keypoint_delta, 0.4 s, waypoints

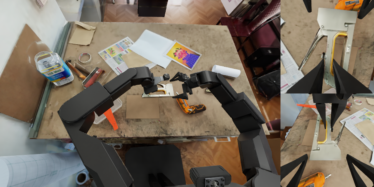R 208 644 308, -76 65 -2, -6 -4 100, 99. L 94 652 305, 34 94 4, 19 -3 -98, 21. Base. Camera 765, 3 92 39, 100 -4 0

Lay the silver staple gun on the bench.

R491505499501500499500498499 L500500500496501520504499480 B500500500
